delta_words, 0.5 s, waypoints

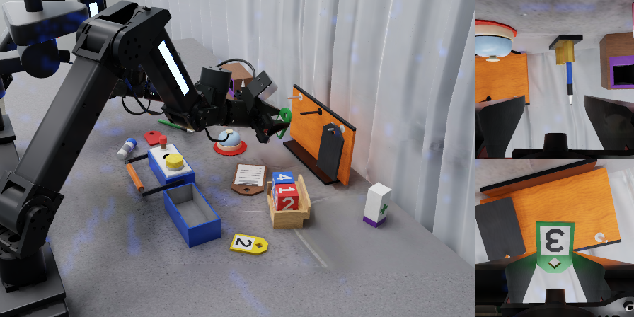R 96 479 942, 87 29 39, -34 -23 91, 43. L -92 513 1123, 94 27 19, -19 -5 98, 66. Camera 611, 0 53 85, 100 0 0

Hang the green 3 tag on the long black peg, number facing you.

R right 8 away 5 tipnear 8 ccw 3 tipright 15 close 10 L left 28 down 33 away 51 tipnear 7 ccw 20 tipleft 7 open 1
